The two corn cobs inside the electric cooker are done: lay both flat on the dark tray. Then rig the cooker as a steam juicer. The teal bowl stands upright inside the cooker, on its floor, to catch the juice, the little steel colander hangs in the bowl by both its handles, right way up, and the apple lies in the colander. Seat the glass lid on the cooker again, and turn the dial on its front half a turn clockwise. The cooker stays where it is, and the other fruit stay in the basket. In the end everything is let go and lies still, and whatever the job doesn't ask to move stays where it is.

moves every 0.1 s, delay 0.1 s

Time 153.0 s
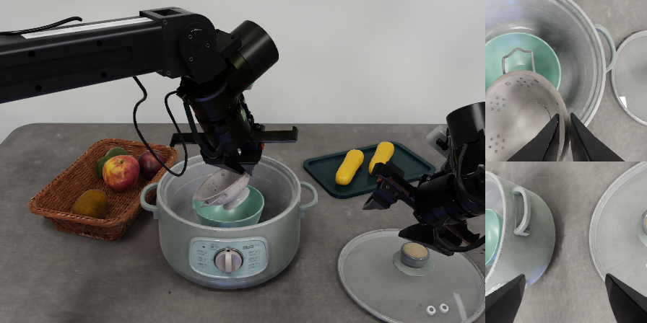C530 R552611390463572559583554486065 L503597403522588542596489473006

R522514500505499478500 L495511505504499517495
R523514501506499478500 L494511505504499517495
R522513502506499479500 L494511505504499517495
R520511503506499480500 L493510505504499516495
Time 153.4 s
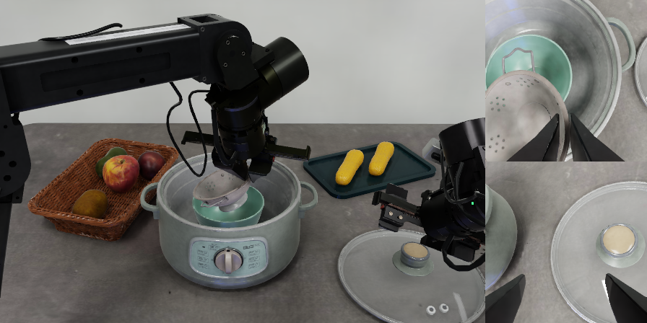C530 R560616390482575564594532490065 L504600404507589546596507473006

R514507502504500486500 L493507503503499512495
R512505503504500488500 L493506503503499510495
R511506503504500489500 L494505503503498509495
R511506503504500489500 L494505503502498509495
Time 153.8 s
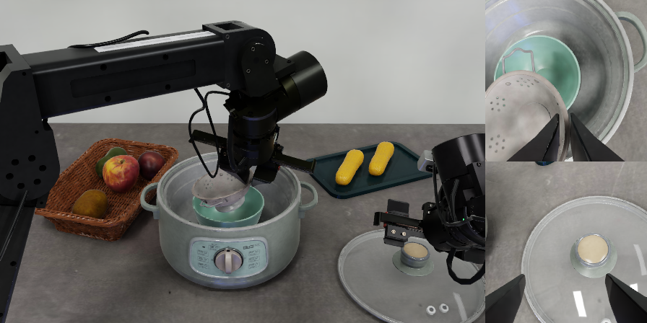C530 R564620391493574567598516492065 L504602405497588548595518473006

R509504503503500490500 L494504502502499508495
R507502502502500493500 L493503502502499507495
R506503502502500494500 L494503503502499507495
R506504503502500493500 L494504503502498508495
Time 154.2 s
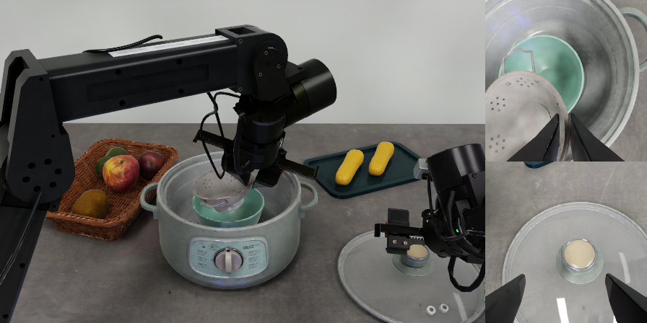C530 R567621392500572570599508493065 L504603405493587549593523473006

R506504504503500492500 L494505503502498508495
R505503503502500493500 L493504502502499507495
R504501501501500496500 L493502502502499505495
R503500501 L494501502501499504495
